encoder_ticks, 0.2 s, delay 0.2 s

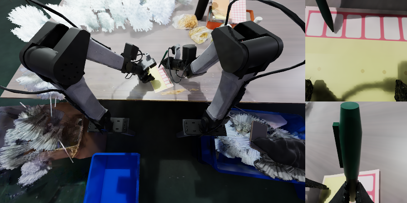R joints 16 113 40 43 -36 27, 393 -38 42, 52 74 -42, 41 -65 -64, 9. L joints -21 103 44 3 27 34, 325 38 15, 29 -61 -74, -90 -43 0, 84. Camera -78 -3 555, 37 4 -93, 3 -100 -3
2230,3332,2505,2537,1641,2354,9,1812,3220,2548,2083,2356,2439,84

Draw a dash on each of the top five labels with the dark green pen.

2230,3338,2505,2538,1641,2355,0,1811,3238,2525,2071,2351,2436,84
